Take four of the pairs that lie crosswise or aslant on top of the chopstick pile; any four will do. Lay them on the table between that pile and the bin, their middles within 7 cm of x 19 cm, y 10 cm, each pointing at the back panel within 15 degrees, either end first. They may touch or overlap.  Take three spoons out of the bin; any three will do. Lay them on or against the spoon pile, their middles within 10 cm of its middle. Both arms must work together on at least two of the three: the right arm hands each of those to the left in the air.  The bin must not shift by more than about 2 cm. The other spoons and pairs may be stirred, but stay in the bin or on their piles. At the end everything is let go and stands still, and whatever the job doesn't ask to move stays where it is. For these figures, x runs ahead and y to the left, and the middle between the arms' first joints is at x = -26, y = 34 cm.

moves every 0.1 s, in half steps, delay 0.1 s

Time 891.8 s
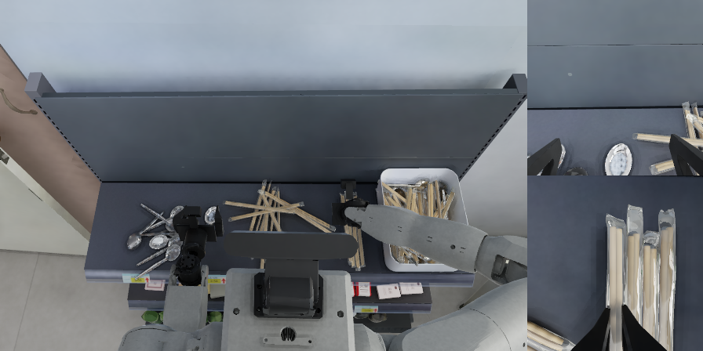C562 R559830387501593536600500498009e641740309 L451796381505533594600498495089e448790221

R504506498
R504502500
R504502500
R504502498
hold
R502502500500502500514
R500502500500500500510
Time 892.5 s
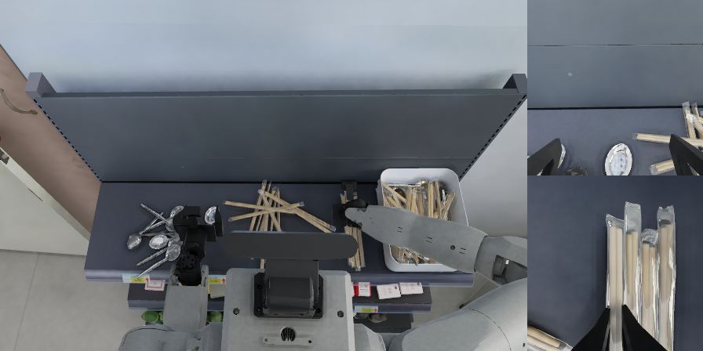C562 R559831387501593536600500498009e641740309 L451796381505533594600498495089e448790221

R500500500500500500508
hold
hold
hold
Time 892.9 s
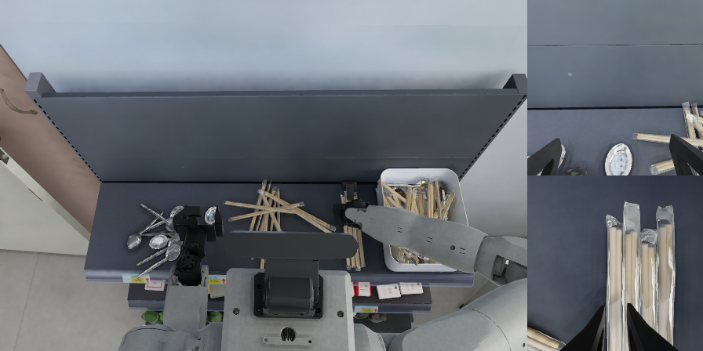C562 R559831387501593536600500497018e642739308 L451796381505533594600498495089e448790221

R498454492500498502500
R496406482500496504500
R499380476502494506500
R520372488506496504500
R547396471502500500540
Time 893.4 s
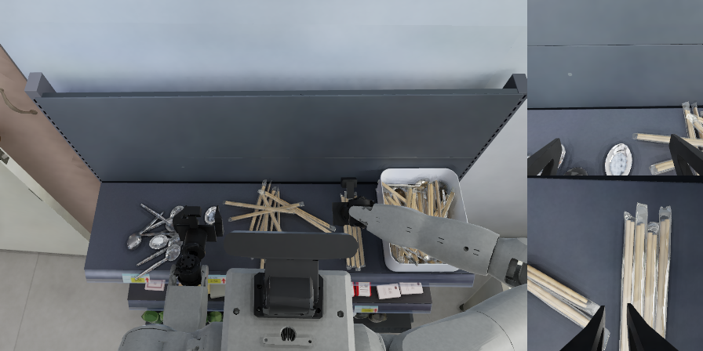C562 R557815382496593536600504501018e647733305 L451796381505533594600498495089e448790221

R569414457500500498540
R577444454500502498540
R577464458500504498538
R569472463500504498526
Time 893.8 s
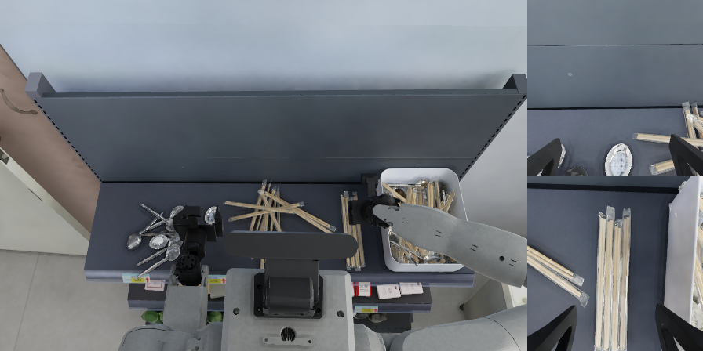C562 R568800375496593537600503501071e656722294 L451796381505533594600498495089e448790221

R548482477500502498511
R545482475500502498500
R555480471
R557478465500502498500
